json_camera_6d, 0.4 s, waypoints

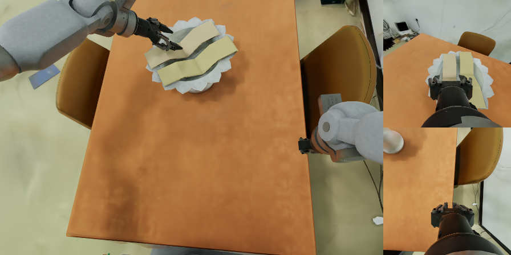R 339 69 736, 19 24 95, 98 -4 -18, 19. L -51 -297 851, 69 1 72, 42 81 -42, 81. Camera 849, -18 -37 -91
{"right": {"position": [0.339, 0.069, 0.736], "rotation": [0.002, -0.971, 0.240, 0.982, -0.043, -0.182], "gripper": 0.019}, "left": {"position": [-0.051, -0.297, 0.851], "rotation": [0.582, -0.593, -0.556, 0.422, 0.805, -0.416], "gripper": 0.081}}

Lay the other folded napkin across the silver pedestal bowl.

{"right": {"position": [0.339, 0.069, 0.736], "rotation": [0.001, -0.971, 0.241, 0.982, -0.044, -0.182], "gripper": 0.020}, "left": {"position": [-0.095, -0.283, 0.828], "rotation": [0.584, -0.588, -0.560, 0.417, 0.809, -0.413], "gripper": 0.082}}
